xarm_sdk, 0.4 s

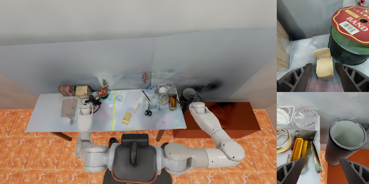R 465 -402 141, 64 6 -76, 9 -100 0, 60. L 562 402 19, 75 -9 -65, -12 -99 -1, 40. Camera -81 -35 1263, 50 3 -87, 1 -100 -2
right.set_servo_cartesian([465.0, -402.3, 141.4, 180.0, -40.1, 5.3])
right.set_gripper_position(622)
left.set_servo_cartesian([562.5, 401.8, 19.3, -179.6, -49.3, -7.2])
left.set_gripper_position(418)

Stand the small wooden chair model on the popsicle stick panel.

right.set_servo_cartesian([465.0, -402.4, 141.5, 180.0, -40.0, 5.2])
right.set_gripper_position(623)
left.set_servo_cartesian([564.3, 400.2, 18.2, -179.6, -49.0, -6.9])
left.set_gripper_position(149)
